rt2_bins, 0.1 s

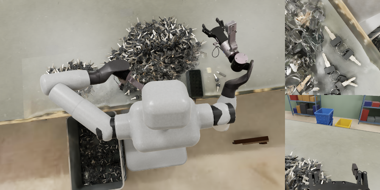R 466 -321 248, 93 28 -24, 29 -96 2, 71. L 268 152 11, -1 -1 -100, -80 60 0, 22. Camera -52 95 1350, 18 -3 -98, -12 -99 0

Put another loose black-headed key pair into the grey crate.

0 128 128 128 128 128 128 0 127 128 136 125 133 132 215
